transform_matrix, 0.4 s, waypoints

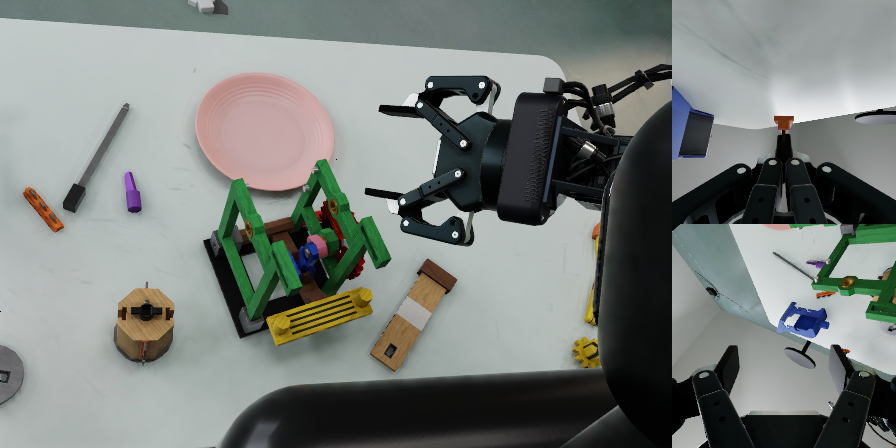R 339 -41 325, 50 59 -63, -84 18 -51, 72. L 365 506 61, 72 40 -56, -54 84 -9, 2. Camera 3 203 857, 42 -30 -85, -15 -95 27
right matrix: 0.187 -0.845 0.501 0.339 -0.787 0.176 0.591 -0.041 -0.588 -0.505 -0.632 0.325; gripper: 0.072
left matrix: -0.436 -0.538 0.721 0.365 -0.368 0.838 0.403 0.506 -0.822 -0.090 -0.563 0.061; gripper: 0.002

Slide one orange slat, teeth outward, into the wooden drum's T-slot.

right matrix: 0.187 -0.845 0.502 0.339 -0.787 0.176 0.591 -0.041 -0.587 -0.506 -0.632 0.325
left matrix: -0.522 -0.476 0.708 0.399 -0.504 0.842 0.194 0.441 -0.688 -0.255 -0.679 0.081; gripper: 0.000
